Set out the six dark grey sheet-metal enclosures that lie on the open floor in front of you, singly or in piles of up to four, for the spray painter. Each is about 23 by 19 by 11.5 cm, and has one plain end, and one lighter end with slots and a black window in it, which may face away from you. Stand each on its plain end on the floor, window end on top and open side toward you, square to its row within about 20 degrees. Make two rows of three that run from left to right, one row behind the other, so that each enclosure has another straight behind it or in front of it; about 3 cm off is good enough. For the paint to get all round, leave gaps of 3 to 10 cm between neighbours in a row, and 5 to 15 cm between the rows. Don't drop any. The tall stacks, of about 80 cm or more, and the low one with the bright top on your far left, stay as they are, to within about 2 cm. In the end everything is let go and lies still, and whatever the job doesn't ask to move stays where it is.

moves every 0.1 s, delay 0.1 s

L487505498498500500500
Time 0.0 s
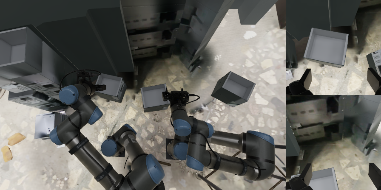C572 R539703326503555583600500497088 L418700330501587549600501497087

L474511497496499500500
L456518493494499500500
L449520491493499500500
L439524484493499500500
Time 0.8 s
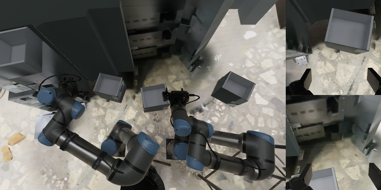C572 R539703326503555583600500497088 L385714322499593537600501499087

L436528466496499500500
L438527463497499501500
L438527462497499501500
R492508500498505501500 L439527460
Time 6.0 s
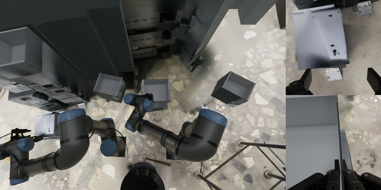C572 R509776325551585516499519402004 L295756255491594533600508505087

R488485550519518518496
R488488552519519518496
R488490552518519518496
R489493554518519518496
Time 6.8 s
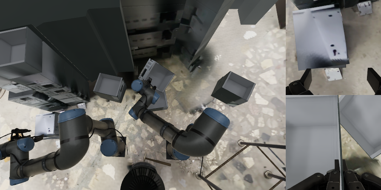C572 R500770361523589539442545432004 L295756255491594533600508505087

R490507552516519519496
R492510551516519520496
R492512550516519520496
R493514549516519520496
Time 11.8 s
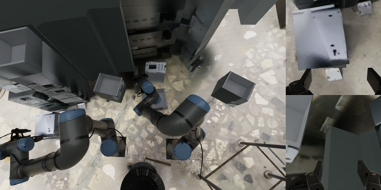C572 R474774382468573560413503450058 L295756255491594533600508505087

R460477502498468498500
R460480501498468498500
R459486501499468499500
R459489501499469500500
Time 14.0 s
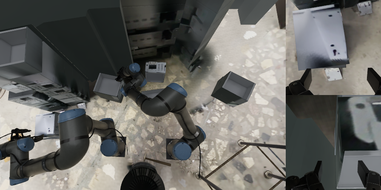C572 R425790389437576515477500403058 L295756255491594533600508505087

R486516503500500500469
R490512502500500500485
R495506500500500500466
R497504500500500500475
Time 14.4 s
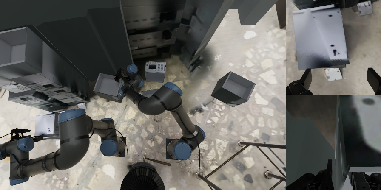C572 R420796390437576515477500403025 L295756255491594533600508505087

R498502500500500500476
R499501500500500500492
hold
hold
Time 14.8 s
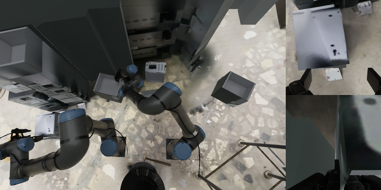C572 R419796390437576515477500403004 L295756255491594533600508505087

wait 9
R500491499
R500480499
R504463499503497497497
R507451501506495495496
R522446501510492491496
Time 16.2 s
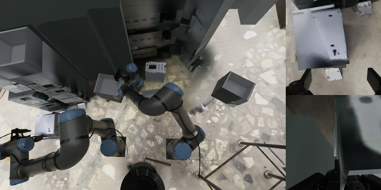C572 R420790389439578514479501402004 L295756255491594533600508505087

R534447501512490490496
R553451500514488487496
R561453501514487487496
R567456500514487486496
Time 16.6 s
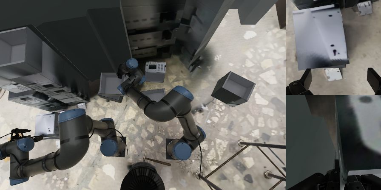C572 R434773389449584518493517402004 L295756255491594533600508505087

R568457500513487486496
R569460499513487486496
R570462500513487486496
R571464499513487486496
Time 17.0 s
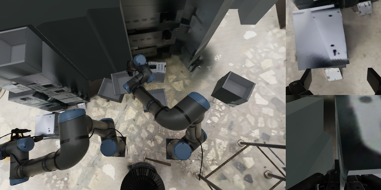C572 R458760388461589524514532406004 L295756255491594533600508505087

R572465499513487485496
R573466499512487485496
R572466499512487485496
R573467499512487485496
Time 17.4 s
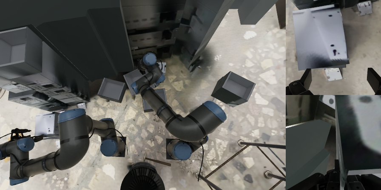C572 R484748387473591532536541416004 L295756255491594533600508505087

R573469499512487485496
R575472500512487484496
R575473501512487483496
R576478502513486482496
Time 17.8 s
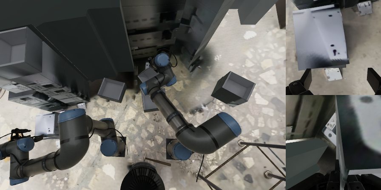C572 R510739387485590542557542430004 L295756255491594533600508505087

R576481504513485481496
R576491508513485480496
R574498511512485479496
R565514515511486480496
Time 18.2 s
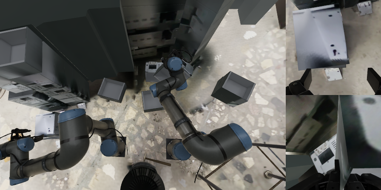C572 R537734388497585553578535448004 L295756255491594533600508505087

R556523516510486481496
R541541519509487483496
R533551520508487484496
R519564520507487487496
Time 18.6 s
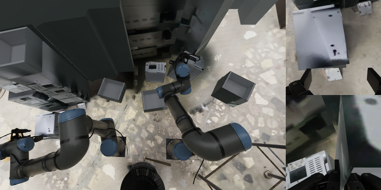C572 R555745394506577563592520467004 L295756255491594533600508505087

R513568519506487488496
R504572516506488490496
R501572515506488491496
R498567511506490493496
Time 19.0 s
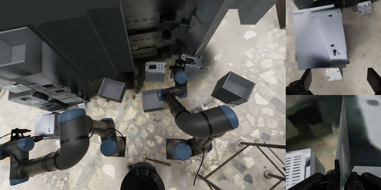C572 R559770401506571570598508483004 L295756255491594533600508505087

R498561510506491494496
R499548505505493495496
R499540504505494496496
R501520501503497498496
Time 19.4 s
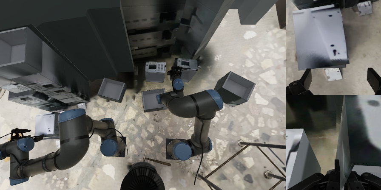C572 R558791403503566575600501494004 L295756255491594533600508505087

R501508501
R501497501
R501497501
R501497501
R501497501
R501497501
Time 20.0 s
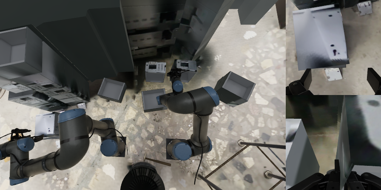C572 R558796403503565576600500496004 L295756255491594533600508505087

R500498501
hold
hold
hold
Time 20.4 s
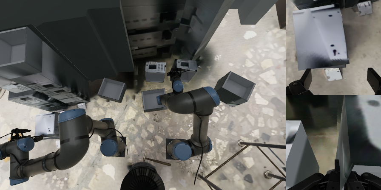C572 R558795404503565576600500496004 L295756255491594533600508505087

R500510502
R500521503
R500526503
R501523501
R501516500
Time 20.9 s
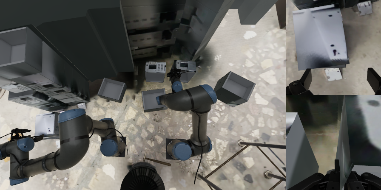C572 R558801405503564577600500496004 L295756255491594533600508505087

R501514499
R500511499
R500511500
R500508500500500500534
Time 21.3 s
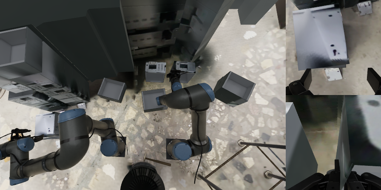C572 R558805405503564577600500496004 L295756255491594533600508505087

R500506499499500500534
R500504498499500500534
R500504498499500500521
R500503499500500500508
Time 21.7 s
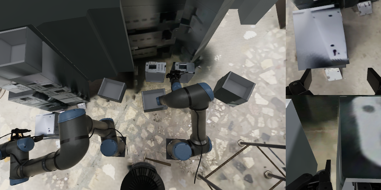C572 R558806405503564577600500496035 L295756255491594533600508505087

R500503499
R500504499
R500502499
hold
